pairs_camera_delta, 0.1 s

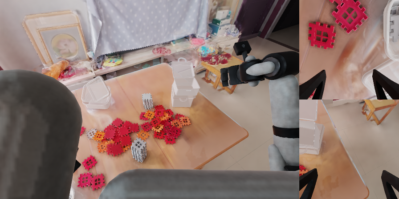R 339 -93 592, 14 -5 99, 98 -15 -15, 89. L -326 245 580, 0 70 72, -56 60 -58, 66. Base. Camera 681, 0 -69 -72

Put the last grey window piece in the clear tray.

R: position x=+0 y=+0 z=+0 | L: position x=+5 y=-19 z=+21 rotation rx=+0.0 ry=+2.1 rz=+2.1 grip=+2 | base forward=+0 left=+0 turn_left=+0.0
